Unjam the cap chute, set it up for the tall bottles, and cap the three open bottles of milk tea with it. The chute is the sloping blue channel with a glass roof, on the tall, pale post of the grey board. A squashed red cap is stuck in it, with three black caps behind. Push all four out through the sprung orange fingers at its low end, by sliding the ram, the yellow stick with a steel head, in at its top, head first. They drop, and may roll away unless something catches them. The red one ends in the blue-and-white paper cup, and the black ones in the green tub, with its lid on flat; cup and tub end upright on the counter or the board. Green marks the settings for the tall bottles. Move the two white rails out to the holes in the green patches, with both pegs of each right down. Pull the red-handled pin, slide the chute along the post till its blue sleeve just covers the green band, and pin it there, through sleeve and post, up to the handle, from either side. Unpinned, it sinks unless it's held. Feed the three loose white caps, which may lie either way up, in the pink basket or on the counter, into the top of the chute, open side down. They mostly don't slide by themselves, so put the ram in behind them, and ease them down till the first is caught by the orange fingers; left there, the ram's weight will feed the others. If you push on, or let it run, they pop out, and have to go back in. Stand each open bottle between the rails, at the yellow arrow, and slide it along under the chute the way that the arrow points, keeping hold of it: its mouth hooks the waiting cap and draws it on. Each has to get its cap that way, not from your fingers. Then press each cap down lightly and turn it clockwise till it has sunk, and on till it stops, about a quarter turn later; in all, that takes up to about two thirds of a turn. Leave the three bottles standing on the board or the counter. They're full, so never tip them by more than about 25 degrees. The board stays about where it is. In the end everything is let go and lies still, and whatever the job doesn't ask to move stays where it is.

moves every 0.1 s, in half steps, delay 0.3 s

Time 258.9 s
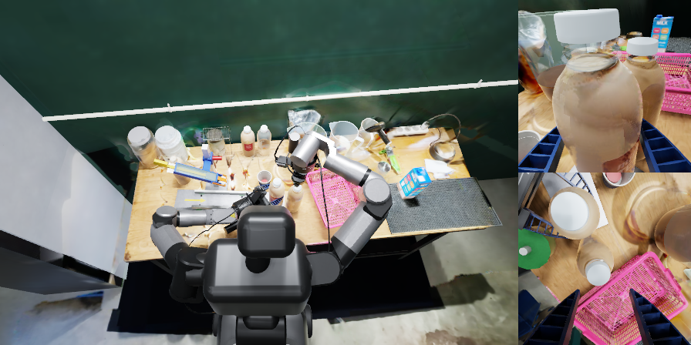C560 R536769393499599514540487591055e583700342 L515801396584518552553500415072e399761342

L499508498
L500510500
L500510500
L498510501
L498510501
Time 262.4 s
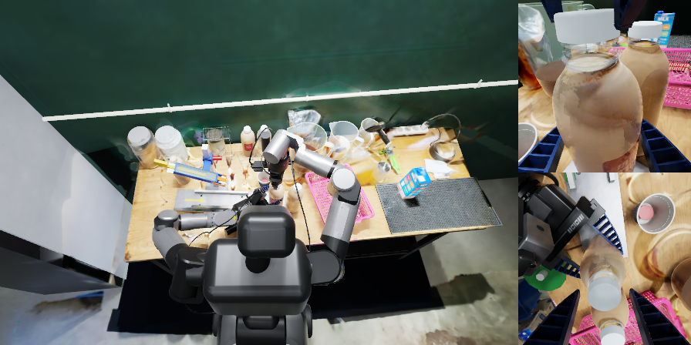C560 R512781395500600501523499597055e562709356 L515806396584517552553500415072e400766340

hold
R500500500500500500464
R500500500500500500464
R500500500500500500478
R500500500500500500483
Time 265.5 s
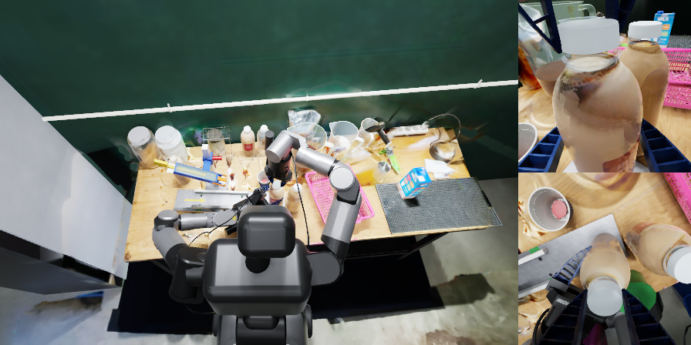C560 R512783395500600500588500453038e562705355 L515806396584517552553500415072e400766340

R502512501500592500490
R502510499500578500490
R502512499500562500490
R500500500500500500490
R500500500500500500490
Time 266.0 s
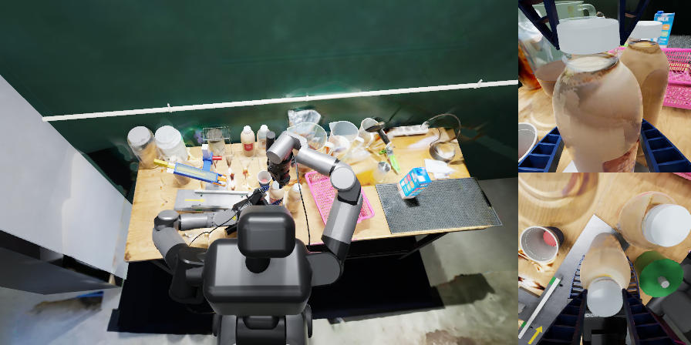C560 R512783395500600500550500413038e563704354 L515806396584517552553500415072e400766340

R500500500500512500490
hold
hold
hold
R500500500500518500490
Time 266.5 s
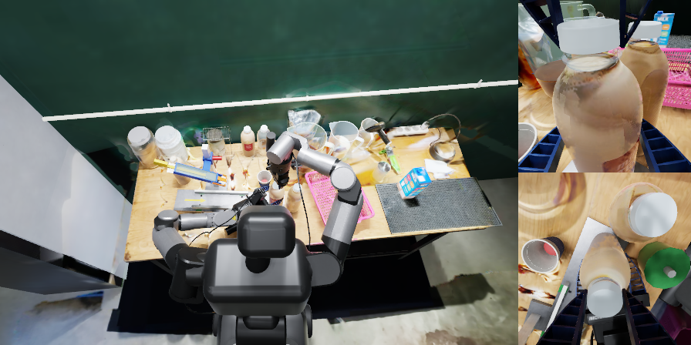C560 R512784395500600500539500408038e563703353 L515806396584517552553500415072e400766340

R500500500500534500490
R500504500500538500490
R500506500500538500490
R500506500500538500490
R500500500500500500490
R500500500500500500490
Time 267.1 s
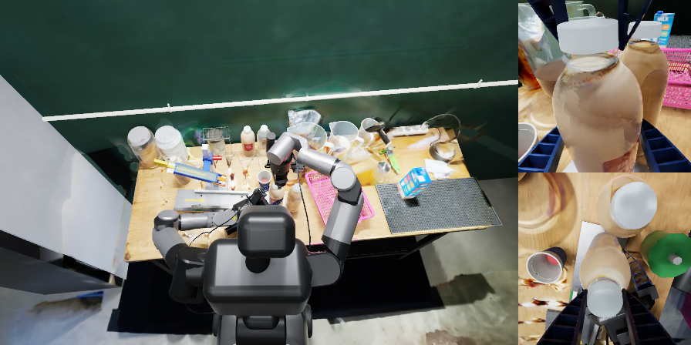C560 R512784395500600500515500401038e563702353 L515806396584517552553500415072e400766340

R500500500500512500490
hold
hold
hold
R500500500500512500490
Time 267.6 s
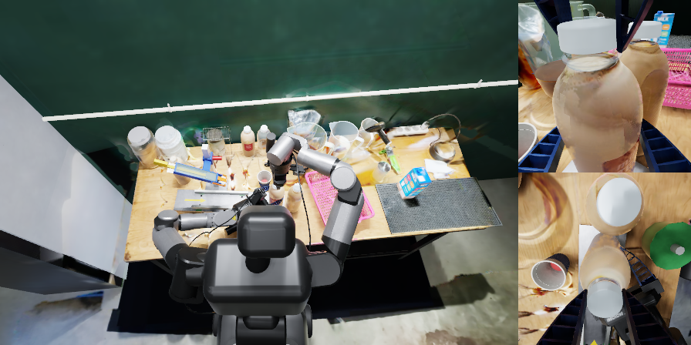C560 R512784395500600500504500400038e563701353 L515806396584517552553500415072e400766340

R500500500500524500490
R500504500500526500490
R500508500500526500490
R500500500500500500490
R500500500500500500490
R500500500500506500490
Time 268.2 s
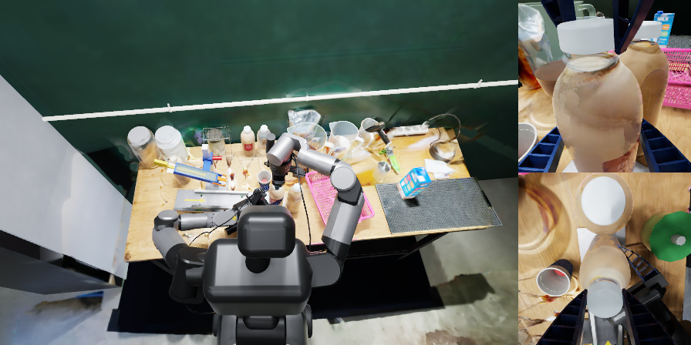C560 R512784395500600500488500401038e563701353 L515806396584517552553500415072e400766340

hold
hold
hold
R500500500500508500490
R500502500500516500490
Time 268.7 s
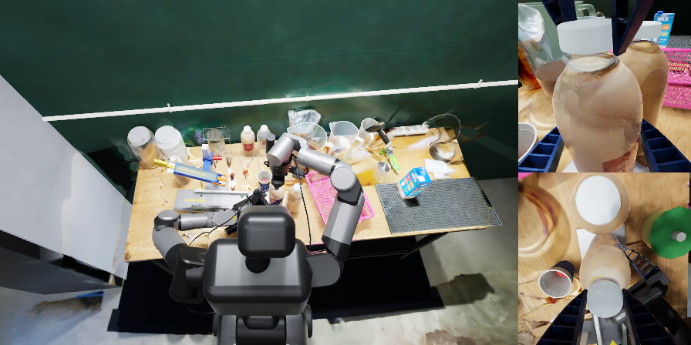C560 R512784395500600501486501401038e563701352 L515806396584517552553500415072e400766340

R500500500500500500490
R500500500500500500490
hold
hold
hold
hold
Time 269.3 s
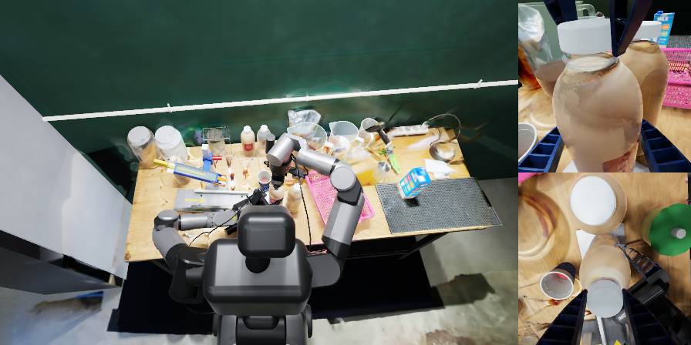C560 R512784395500600501481501402038e563700352 L515806396584517552553500415072e400766340

R500500500500500500518 L500500500500500500526
R500500500500500500518 L500500500500500500526
R500500500500500500513 L502496499502500499518
L502494501
L502494501
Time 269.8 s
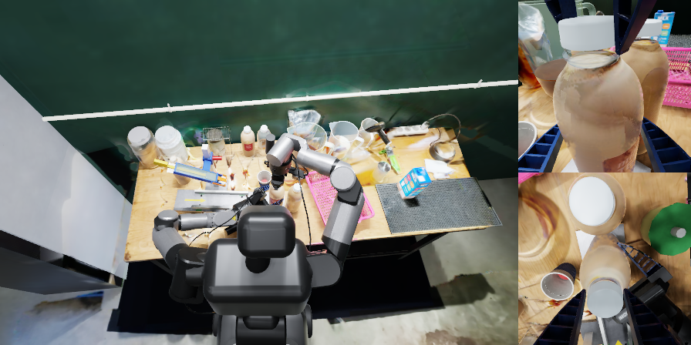C560 R512784395500600501480501402048e563700352 L515807396584518552553500415086e399766340

L502494501
L502494501
R498488501 L500490500
R498476501 L499488498
R499468502 L498486499
R501466502 L498486499
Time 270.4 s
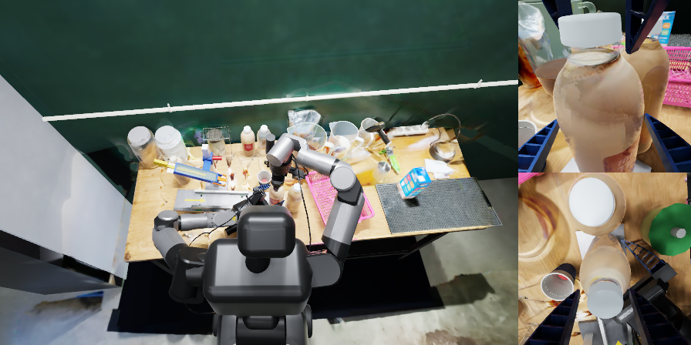C560 R512784395500600500480500402055e563700352 L514807396584518552553500415096e399766340

R501474502e506506500 L500488500
R501488502500456500500e508520506 L497484497
R498500499498414501500 L493480496
R500502500500404500500 L493478496
R498500501500404500500 L493476496
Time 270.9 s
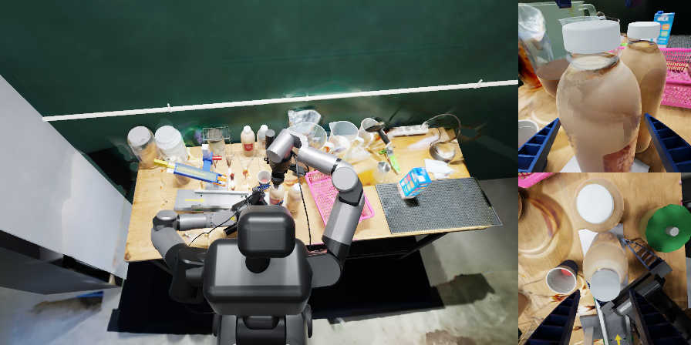C560 R512777395501600501488501401055e563699352 L513805395584518552553500415096e398765339

R500500500500404500500 L493476496
R498502501499404498500 L493478496
R498502501499402498500 L492478494
R498502499498402501500 L492476494
R500500500498404501500 L493476496
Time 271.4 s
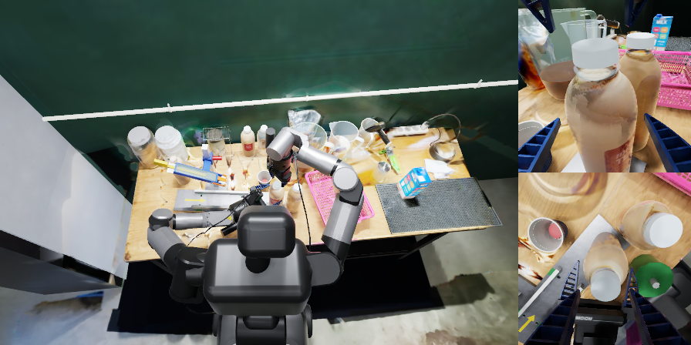C560 R512777395500600501572501430055e563703354 L511801394584518552553500415096e395761339

R500500500499404498500 L493478496
R498502499499402498500 L492478494
R498502499500402500500 L492478494
R500500500500404500500 L493478496
R501500498499404498500 L493478496
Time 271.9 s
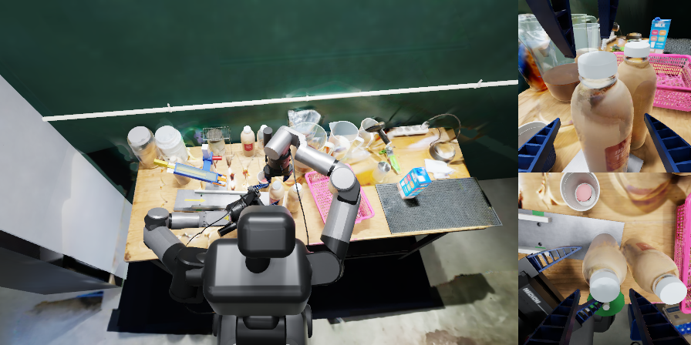C560 R512777395500600501598499518055e561706355 L508797392584518552553500415096e392757339

R499502498499402498500e496492499 L492476494
R498502499499402498500e497490497 L492476494
R502490501504448499500 L495482497
R502482501507490502500 L500488500
R501478504507500502500 L502490499
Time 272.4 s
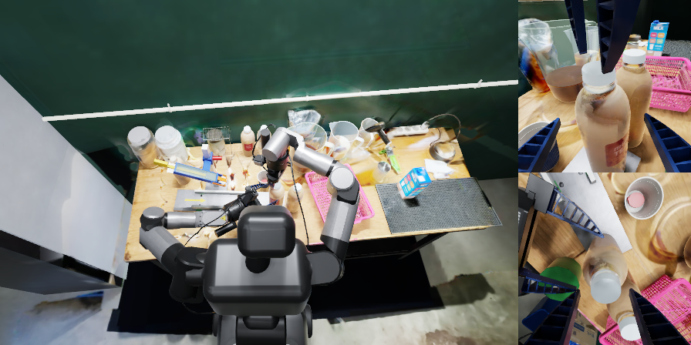C560 R512778395500600501543499590055e561707355 L505793391584518552553500415096e389754338

R501480502507498502500 L502490499
R501482502506500500500 L500492500
R501484502504500501500 L500492500
R499486502504500501500 L502492499
R501486502504500501500e506482492 L502490499
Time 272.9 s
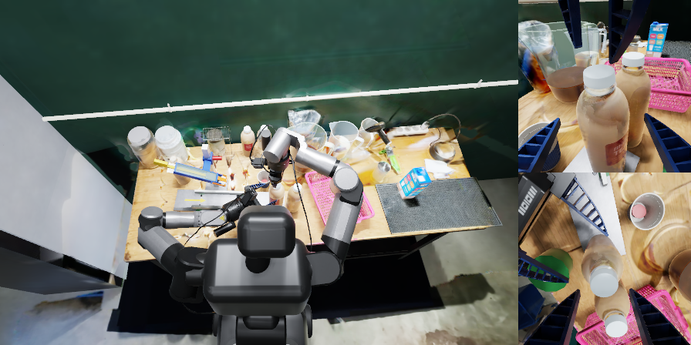C560 R512774395499600505530495595055e563704354 L505792390584518552553500415096e388752338

R501486502504500501500e506484492 L502490499
R504488501504500501500 L502492499
R502492501 L502492499
R501490502504500501500 L500492500
R501490502 L500492500
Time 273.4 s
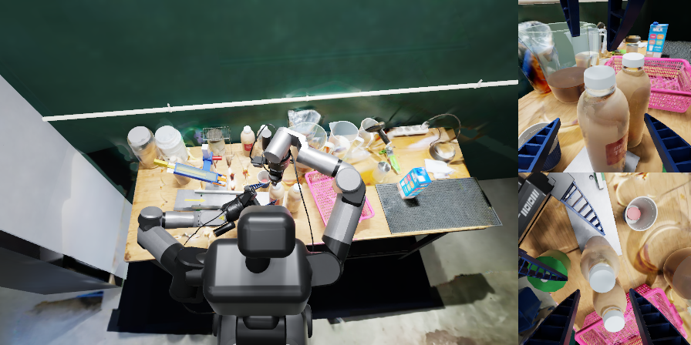C560 R512771395498600509530492595055e564702353 L505792390584518552553500415096e388752338

R501490502 L502492499
R501492502502500501500 L502492499
R501490502 L502492501
R500490500504500501500 L502492501
R500490500 L502492499
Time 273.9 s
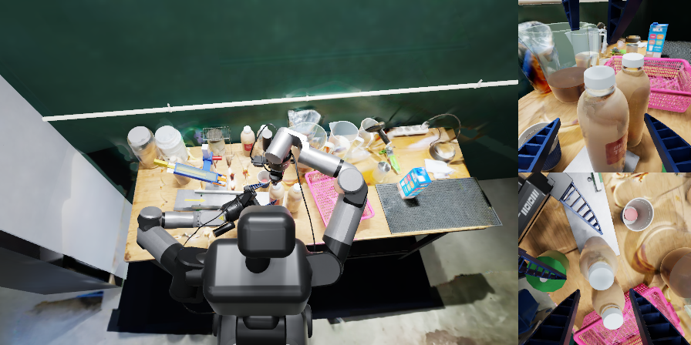C560 R512769395497599511530491595055e565701352 L504791390584518552553500415096e387752338

R501492502 L502492499
R501492502502500501500 L502492499
R501490502 L502492501
R501492502 L502492501
R501496502 L502494501
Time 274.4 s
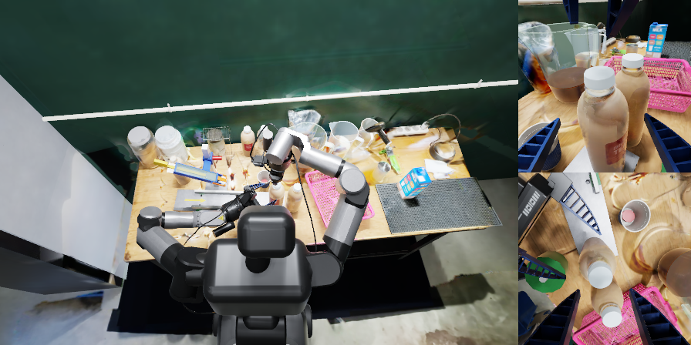C560 R512768395496599513530489595055e566700351 L504791390584518552553500415096e387751337

L502494499
L502494499
L502494499
L501494502
L501494502
L502494501
L502494499
L502494499
L502496501
L501496502
L501496502
L502496501
L502496501
L502496499
L502496499
L502494499
L502494501
L502496501
L502496501
L502496501
L502496501
L502496499
L502496499
L500496500
L473508509498492501500e489498489
L402540528493470504500e462496458
L311580536484444510500e436488424
L248602517480430520500e426472400
L233598486482432525500e434460398
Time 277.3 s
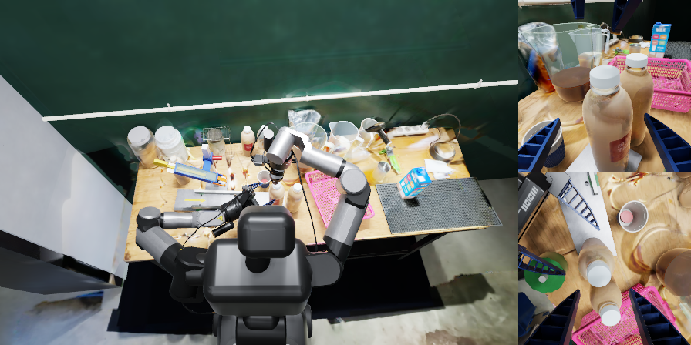C560 R512766395496599514530488595055e566699351 L499792392580518556557500418096e385750335

L267576462484442525500e450454414
L349544461490464517500e473466445
L442518478496488507500e490486478
L490504494
hold
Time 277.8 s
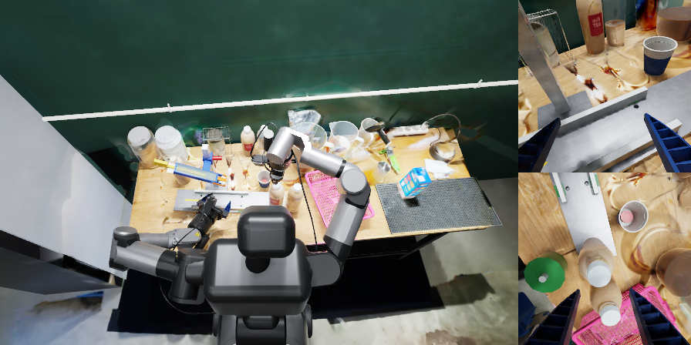C560 R512766395496599514530488595055e566699351 L441812392535538586591506460096e371743315

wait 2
L488500509500496500500e500500500
L455502541504486499500e501504504
L411502577509476496500e503508505
L374494604513466494500e504510507
L352482612517462495500e504512509
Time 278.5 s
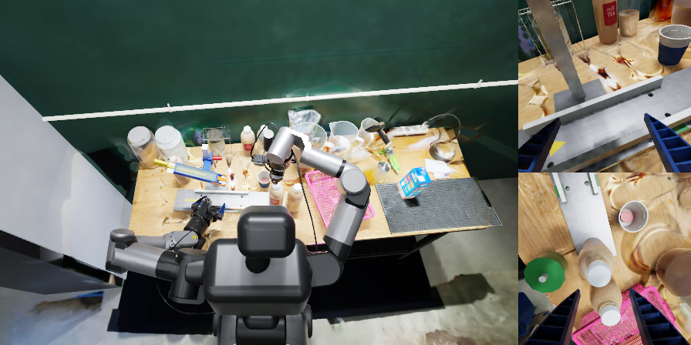C560 R512766395496599514530488595055e566699351 L434814393530539587593507465096e370742312

L344472605521462492500e506512509
L349464587521464492500e504510509
L376464564517470493500e504508507
L423472539511482495500e503504503
L471488516503494497500e501502502
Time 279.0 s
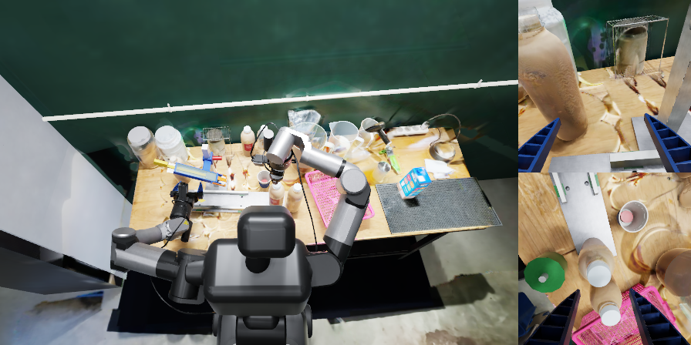C560 R512766395496599514530488595055e566699351 L400810418503525597600503496096e371744314

L497498503
hold
hold
hold
hold
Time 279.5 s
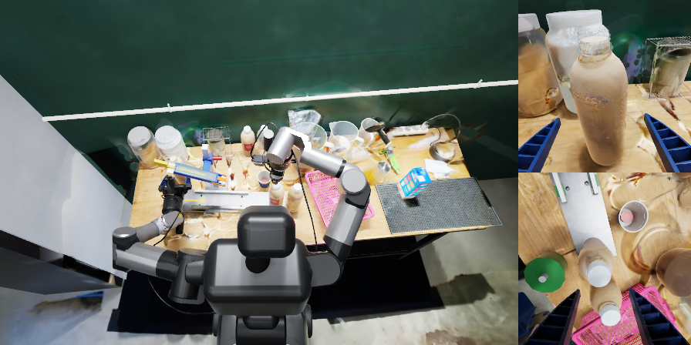C560 R512766395496599514530488595055e566699351 L386806425493519598600500507096e371745315

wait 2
L497504519e506512509
L493514558e520532530
L494516586e533542547
L497506575e530534544
L501496537e516516523
L501496510
L503498503
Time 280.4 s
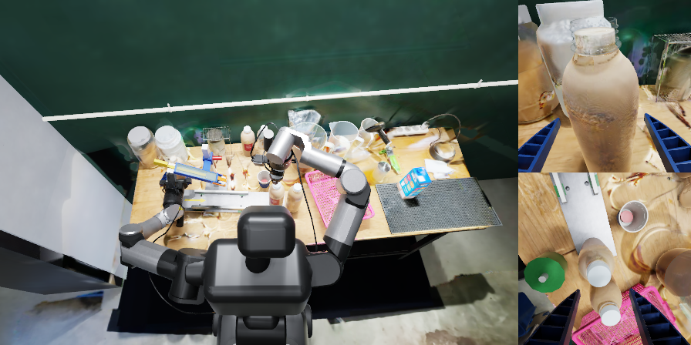C560 R512766395496599514530488595055e566699351 L385809436493520598600500508096e375750320

L503498503
L503498503
L503498503
L503496503
L503496503
L503496503
L503496503
L503496503
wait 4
